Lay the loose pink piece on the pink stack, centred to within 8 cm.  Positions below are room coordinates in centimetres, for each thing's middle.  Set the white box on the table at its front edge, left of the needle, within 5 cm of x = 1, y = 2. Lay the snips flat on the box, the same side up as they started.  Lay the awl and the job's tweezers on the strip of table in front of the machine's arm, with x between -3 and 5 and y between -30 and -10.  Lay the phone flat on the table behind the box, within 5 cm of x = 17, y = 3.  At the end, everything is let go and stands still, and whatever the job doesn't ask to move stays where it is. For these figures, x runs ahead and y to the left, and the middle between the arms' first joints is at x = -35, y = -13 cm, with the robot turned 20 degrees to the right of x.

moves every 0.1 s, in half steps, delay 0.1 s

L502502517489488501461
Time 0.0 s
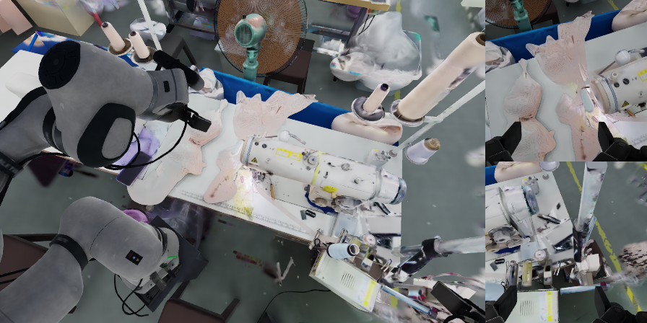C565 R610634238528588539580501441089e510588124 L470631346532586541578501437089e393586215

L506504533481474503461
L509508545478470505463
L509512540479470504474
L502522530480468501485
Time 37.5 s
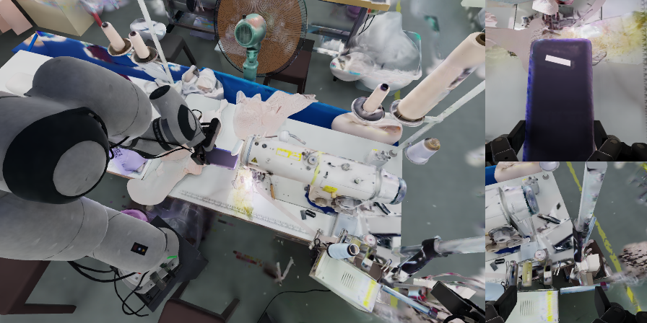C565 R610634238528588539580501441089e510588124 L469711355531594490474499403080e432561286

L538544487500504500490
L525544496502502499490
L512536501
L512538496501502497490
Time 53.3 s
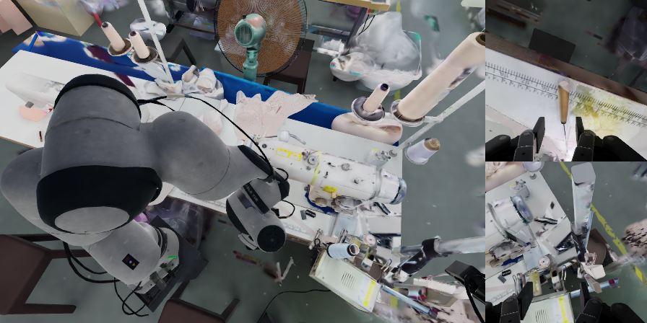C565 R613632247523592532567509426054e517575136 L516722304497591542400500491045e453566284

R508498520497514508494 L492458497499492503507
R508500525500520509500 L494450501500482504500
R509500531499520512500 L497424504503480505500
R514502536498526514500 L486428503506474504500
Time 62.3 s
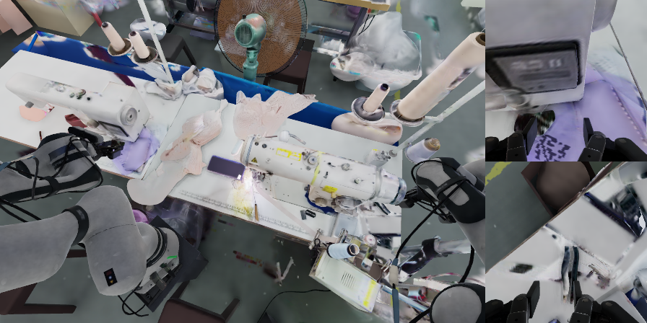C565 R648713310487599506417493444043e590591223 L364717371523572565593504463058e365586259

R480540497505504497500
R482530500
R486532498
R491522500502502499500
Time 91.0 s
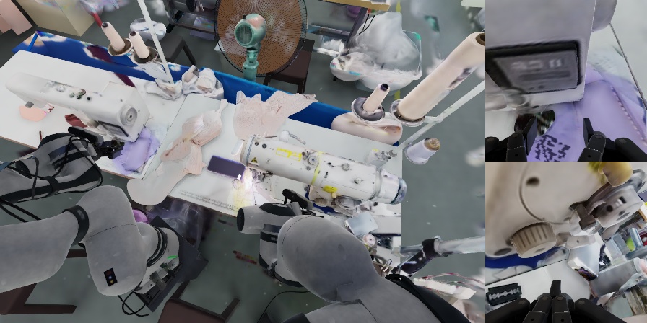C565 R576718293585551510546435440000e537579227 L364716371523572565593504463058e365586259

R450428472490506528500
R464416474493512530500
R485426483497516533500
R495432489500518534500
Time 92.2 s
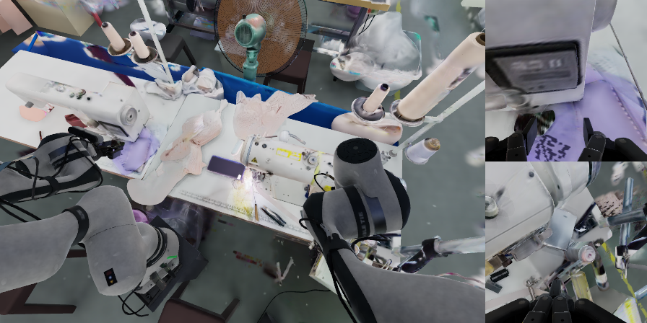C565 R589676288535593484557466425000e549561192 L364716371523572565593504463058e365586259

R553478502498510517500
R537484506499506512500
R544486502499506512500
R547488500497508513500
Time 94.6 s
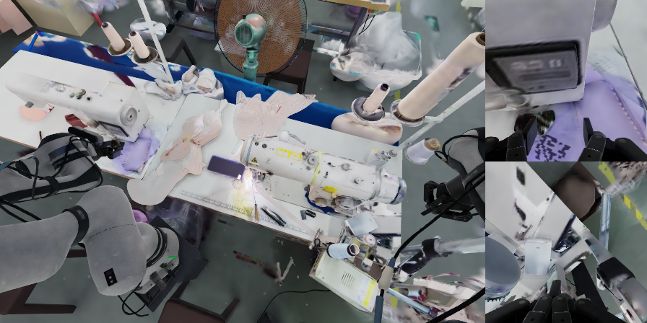C565 R638672289488597479548487413000e571574215 L364716372523572565593504463058e365586259

hold
hold
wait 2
R511528499499504507540
R520556494497506513540
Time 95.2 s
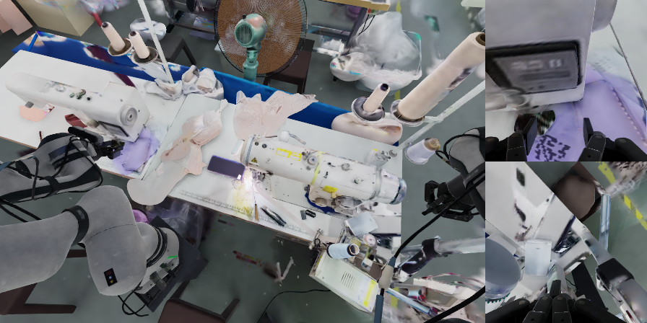C565 R638672289487597479547487413001e572575216 L364716372523572565593504463058e365586259

R529570494498506514540
R521562498499506512540
R510550502501506511540
R509554500501506511540
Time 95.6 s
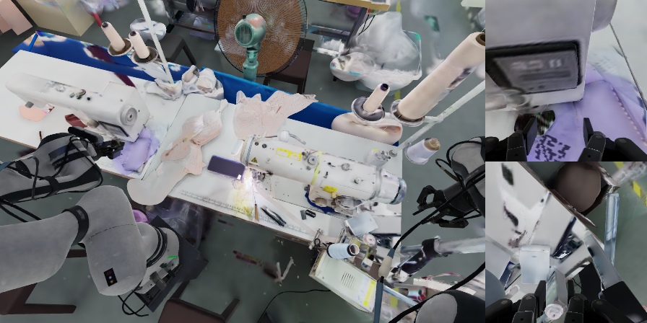C565 R642686288477595478544490411034e579582222 L364716372523572565593504463058e365586259

R505564502501506511540
R502568504499504512540
R498542505499502507533
R496540506499504507525
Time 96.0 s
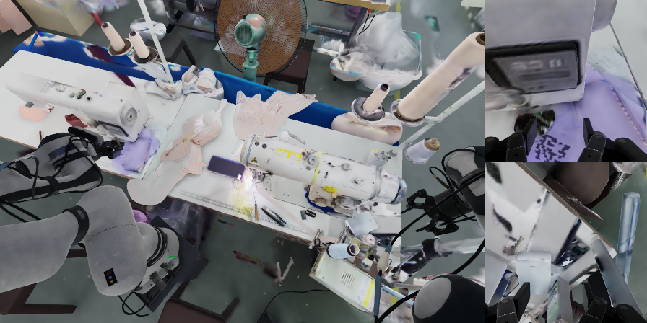C565 R643699287468592479541493409069e584589226 L364716372523572565593504463058e365586259

R489548505500504509516
R492546502499502507507
R490548507501502506500
R479540511502504508500
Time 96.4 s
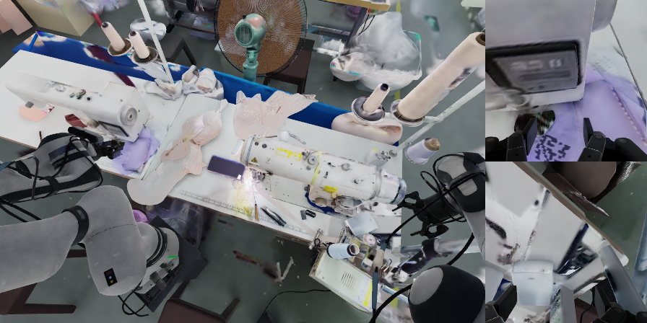C565 R641709288463590479540495408089e588595229 L364716372523572565593504463058e365586259

R471558508500504509500
R469566509500504509500
R466550513501502506500
R469534509500502504500
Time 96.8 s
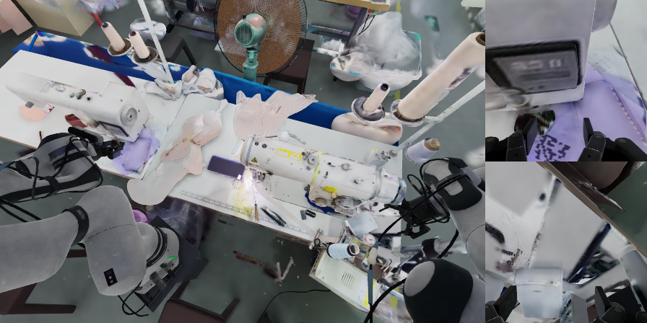C565 R634720290456588480538498407089e590600231 L364716372523572565593504463058e365586259

R478522505
R480520506499502503500
R480516506
R480516506502500504500
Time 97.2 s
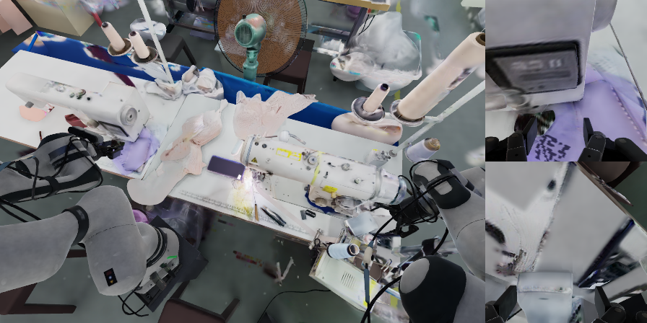C565 R629725291454587480537498407089e590602232 L364716372523572565593504463058e365586259

R485512506
R490508503
R492508502
R489510501500502500500
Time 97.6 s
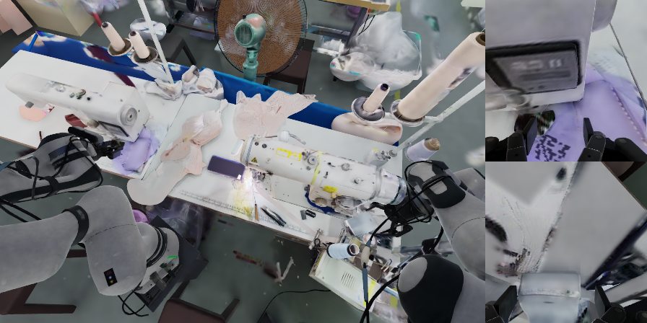C565 R626727292453586481537500407089e589602233 L364716372523572565593504463058e365586259

R488510502
R488510504501500502500
R493506504
R496504502
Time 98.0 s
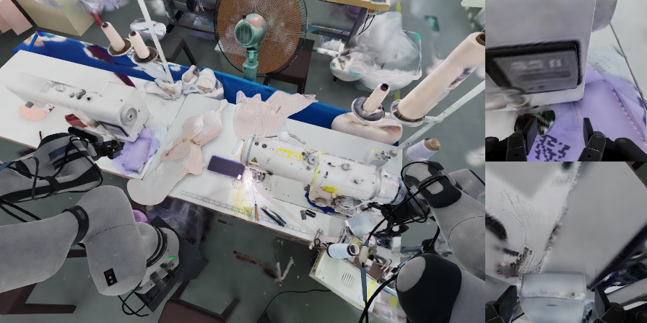C565 R624729292452586481537500407089e589603233 L364716372523572565593504463058e365586259

hold
hold
hold
R500500500500500500460
R500500500500500500460
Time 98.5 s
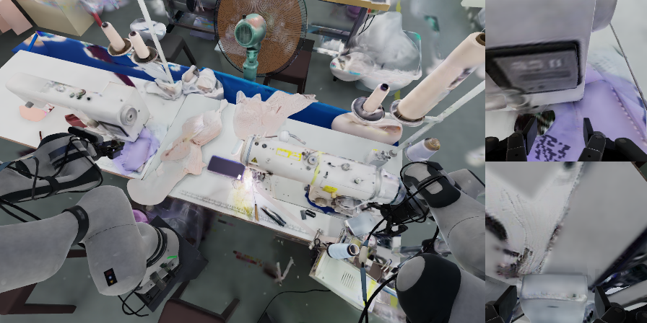C565 R624730293452586481537500407088e589603233 L364716372523572565593504463058e365586259

R500500500500500500460
R500500500500500500460
R500500500500500500460
R500500500500500500460
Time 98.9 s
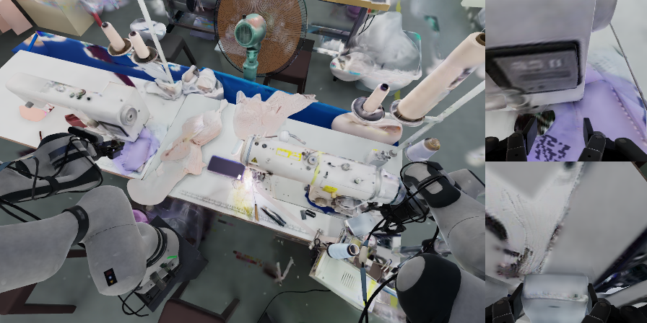C565 R624730293452586481537500407071e589603233 L364716372523572565593504463058e365586259

R500500500500500500460
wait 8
R507492501
R513486504
R511488503
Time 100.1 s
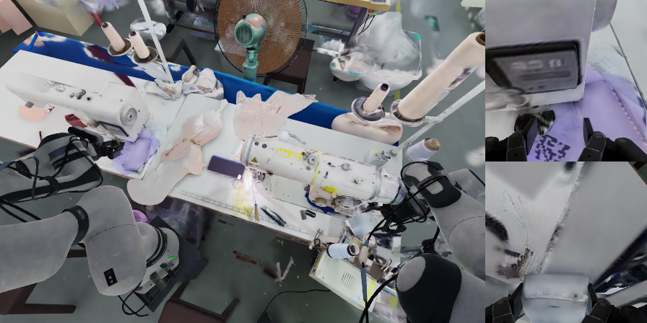C565 R625729293452586481537500407071e589603233 L364716372523572565593504463058e365586259

R503496501
hold
hold
hold
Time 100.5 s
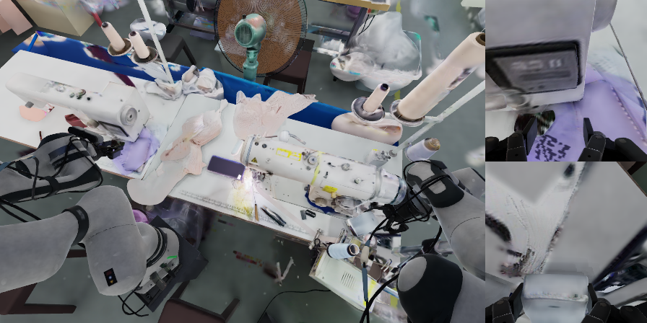C565 R625728293452586481537500407071e590603233 L364716371523572565593504463058e365586259

hold
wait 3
R512496505499500498490
R523492513
R534488518498500496490
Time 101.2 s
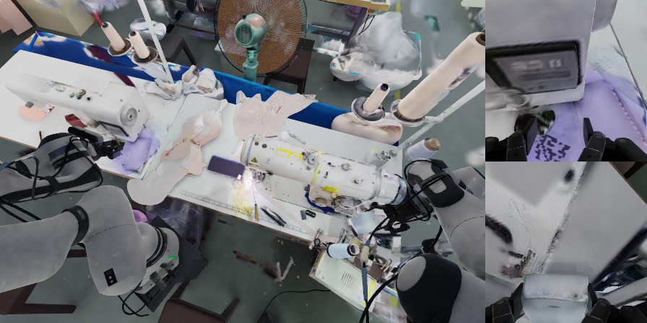C565 R627727294453586481537500407071e590604233 L364716371523572565593504463058e365586259

R537488519497500495490
R545480517498500492490
R549472517498500492490
R557456511498500492490
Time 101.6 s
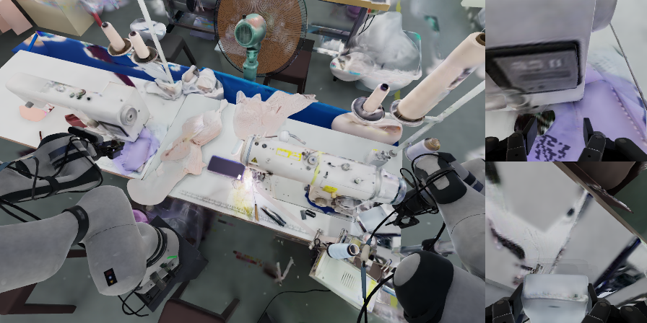C565 R634725297456588480537497407071e591608235 L364716371523572565593504463058e365586259

R562448506496500493490
R554428492496500493490
R543418482496500493490
R520408469
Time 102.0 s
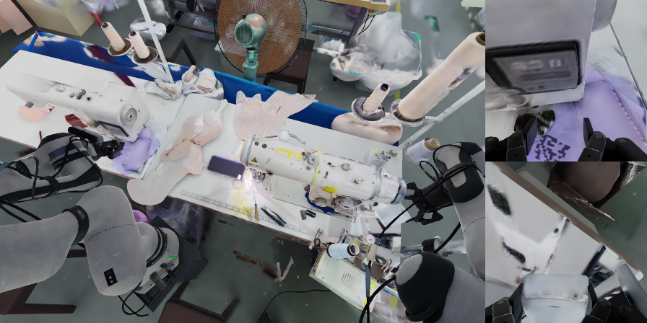C565 R648711298462590478536492407071e594609233 L364716371523572565593504463058e365586259

R506404463497502499490
R488414463
R478422471496504502490
R461430477496504502490
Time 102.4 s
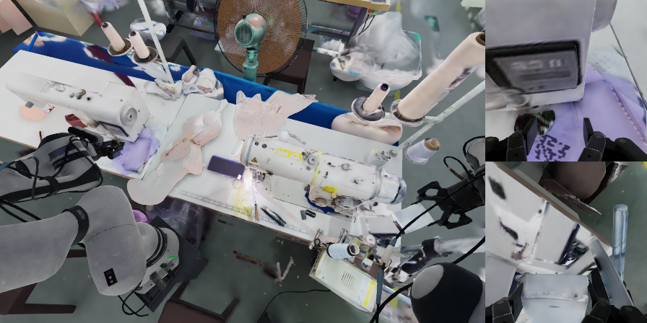C565 R648691291463590477535490407071e591597228 L364716371523572565593504463058e365586259

R455430483499506503490
R443438486501508502490
R438444489502508504490
R436460495502508504490
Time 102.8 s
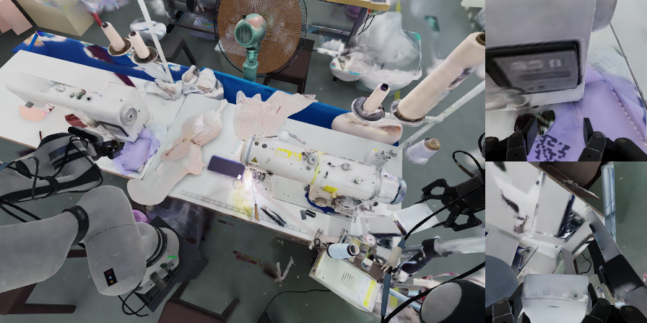C565 R638676288460589478531490405071e584586223 L364716371523572565593504463058e365586259

R437468496501508502490
R452480498501506502490
R448484500503506501490
R440486502504508503490
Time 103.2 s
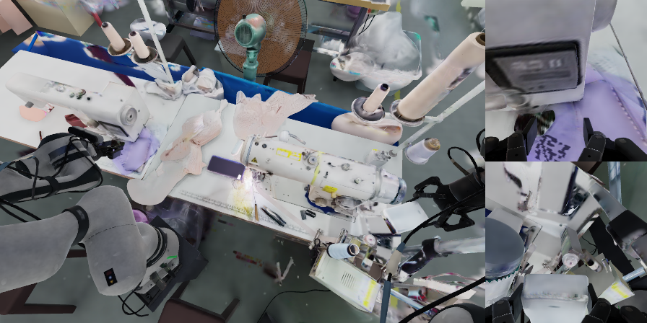C565 R626669287458588480526490404071e577578217 L364716371523572565593504463058e365586259

R428484501504510503490
R428484504504510503490
R432492504504510503490
R432496504503510501490
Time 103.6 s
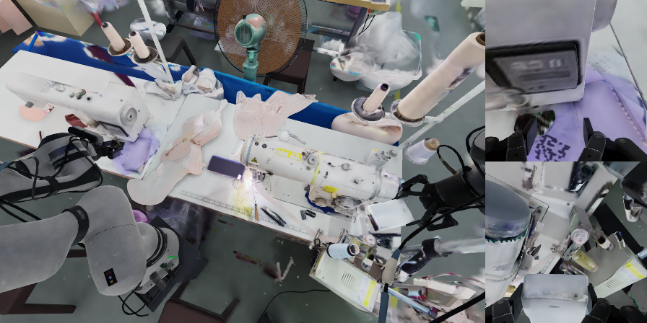C565 R614666288455588484521492402071e571572212 L364716371523572565593504463058e365586259

R430498504504510500490
R429498505504510500490
R429502505504510503490
R454502503503506501490
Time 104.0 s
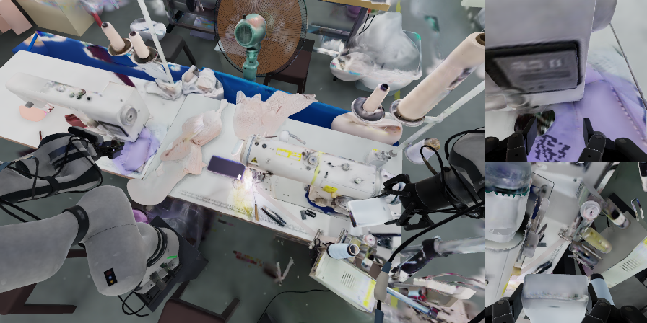C565 R598665289453588489513495401071e564566204 L364716371523572565593504463058e365586259

R455504505503506501490
R444504504503508501490
R425508507503510501490
R453504504504508498490
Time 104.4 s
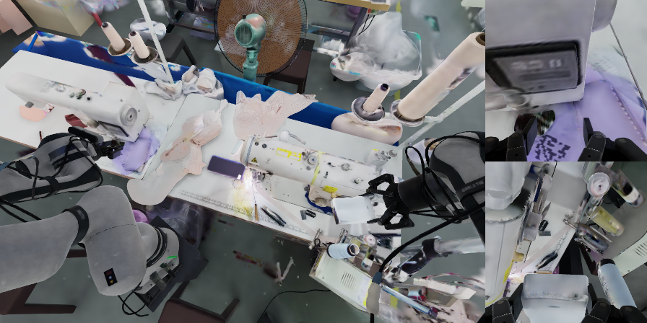C565 R586666290452587493508496400071e561564200 L364716371523572565593504463058e365586259

R459506503503508501490
R446510505504508503490
R423514508503508501490
R451508505502508499490
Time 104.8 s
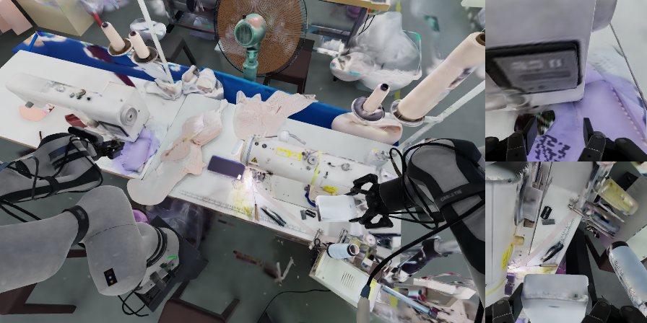C565 R575667291451587496502497400071e557562196 L364716372523572565593504463058e365586259

R459506503503508501490
R449512506503508501490
R426520509502510499490
R450512508502508499490
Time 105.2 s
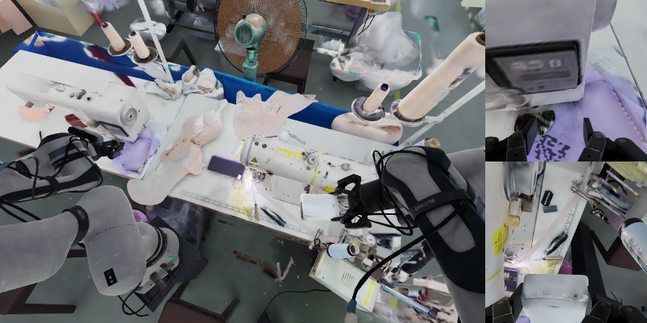C565 R563669292450587500497498400071e554561192 L364716372523572565593504463058e365586259

R462510504503506501490
R451514505503508501490
R427522511504510500490
R452514507504506498490
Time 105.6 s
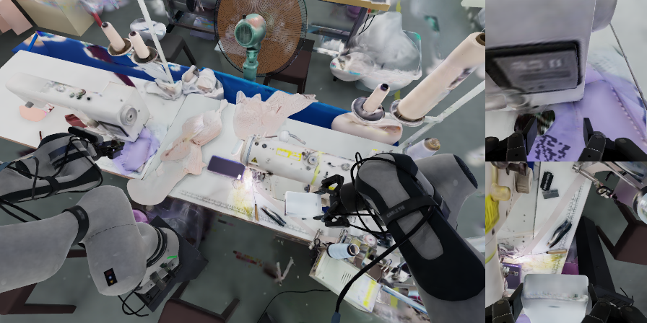C565 R552672294450587504491499400071e551560190 L364716372523572565593504463058e365586259

R462514504503506501490
R452516507501510502490
R429526510502510499490
R454516508502506499490
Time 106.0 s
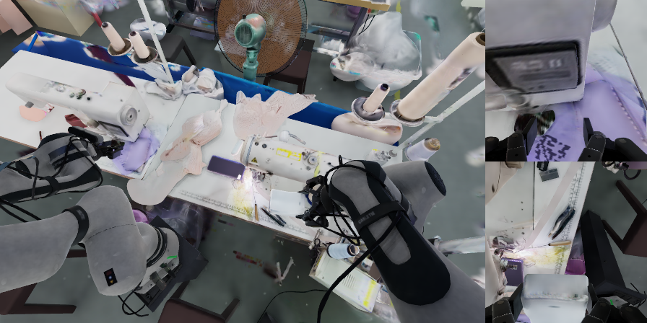C565 R541676295450586507486500401071e549560189 L364716372523572565593504463058e365586259

R463514508503506501490
R455520509501508502490
R431532511502508499490
R458522510502506499490
